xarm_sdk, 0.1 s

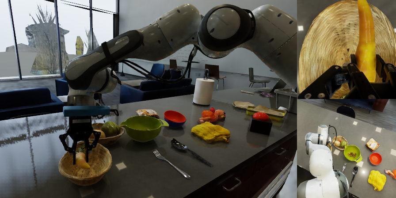R 514 460 73, -37 15 -91, 19 98 8, 35. Camera -24 608 446, 75 -60 -27, -61 -79 5
arm.set_servo_cartesian([513.6, 460.3, 73.2, 174.8, -23.3, 171.0])
arm.set_gripper_position(335)

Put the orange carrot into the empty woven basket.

arm.set_servo_cartesian([527.2, 461.1, 42.6, 175.4, -21.2, 171.2])
arm.set_gripper_position(0)
